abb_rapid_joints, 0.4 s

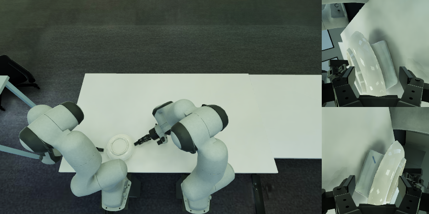R joints 27 17 5 -148 89 116 48, 238 125 60, -39 83 -40, -38 25 89, 63. L joints 23 21 34 -146 -35 94 -121, 188 360 58, -1 -92 -40, 24 38 -89, 62. Camera -88 -39 1172, 48 2 -88, 3 -100 0
T_ROB_R: MoveAbsJ [26.7,17.2,5.0,-147.7,89.4,115.9,47.6], vmax, fine, tool0;
T_ROB_R: g_MoveTo 62.5;
T_ROB_L: MoveAbsJ [23.1,21.3,34.3,-146.0,-35.3,93.5,-120.7], vmax, fine, tool0;
T_ROB_L: g_MoveTo 62.2;

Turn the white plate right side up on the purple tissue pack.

T_ROB_R: MoveAbsJ [26.7,14.6,7.1,-152.5,102.7,118.1,55.2], vmax, fine, tool0;
T_ROB_R: g_MoveTo 62.1;
T_ROB_L: MoveAbsJ [23.8,19.7,37.8,-149.7,-40.5,94.0,-131.9], vmax, fine, tool0;
T_ROB_L: g_MoveTo 61.9;
